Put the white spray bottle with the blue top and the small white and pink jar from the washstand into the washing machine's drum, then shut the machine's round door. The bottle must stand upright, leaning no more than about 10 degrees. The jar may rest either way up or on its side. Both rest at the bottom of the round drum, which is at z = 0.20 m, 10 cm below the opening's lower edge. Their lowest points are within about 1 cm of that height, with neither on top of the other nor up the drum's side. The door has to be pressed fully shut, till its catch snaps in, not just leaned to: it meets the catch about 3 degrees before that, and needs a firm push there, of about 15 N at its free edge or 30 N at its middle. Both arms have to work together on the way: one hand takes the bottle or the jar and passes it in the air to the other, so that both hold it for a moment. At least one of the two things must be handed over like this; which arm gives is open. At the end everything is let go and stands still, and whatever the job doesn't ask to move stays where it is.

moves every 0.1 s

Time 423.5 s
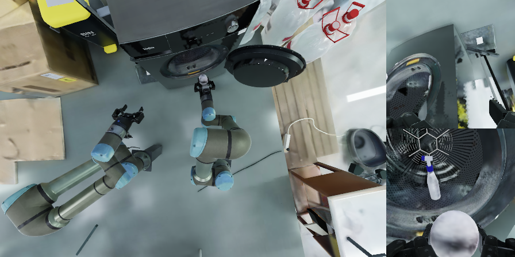C595 R499741322490554584599500512060 L405684268512571570401500516087

R468509538
R473508533
R486504519
R493502508
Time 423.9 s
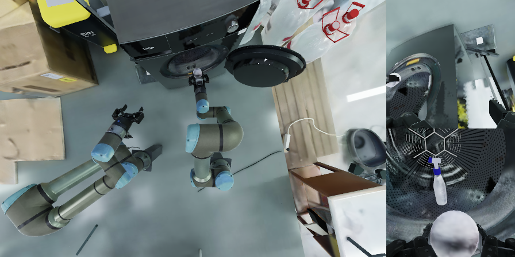C595 R491743332489553584599500513060 L405684268512571570401500516087

R500499500
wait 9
R496504512499500500490
R493509524498501500490
R488516539496502500490
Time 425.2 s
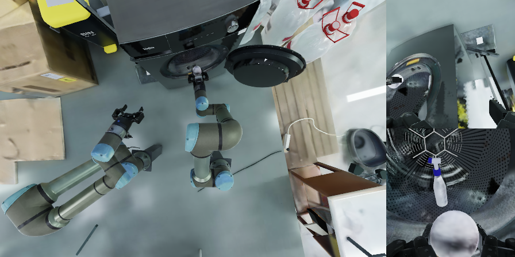C595 R490745337490554583599500513060 L405684268512571570401500516087

R486519544494503500490
R484521549494503500490
R485522550493503500490
R485524549493503500490
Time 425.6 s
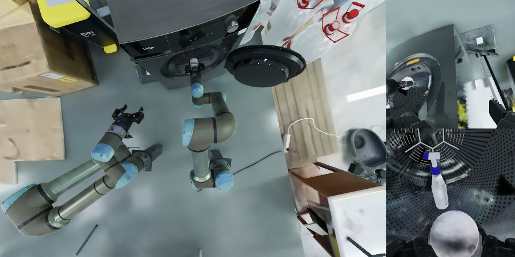C595 R484751355493561579600501509060 L405684268512571570401500516087

R486525547492503500490
R487528542492503499490
R488530540491503499490
R488531537491503499490
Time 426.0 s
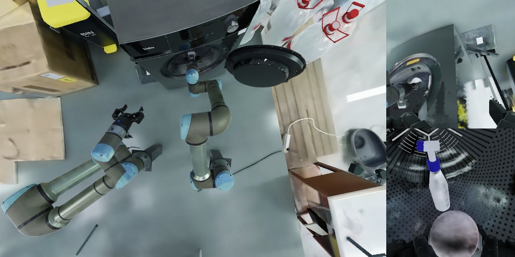C595 R480761371496568573600500505060 L405684268512571570401500516087

R489531535490503500490
R490532532490503500490
R490533531490503500490
R491534527491502500490
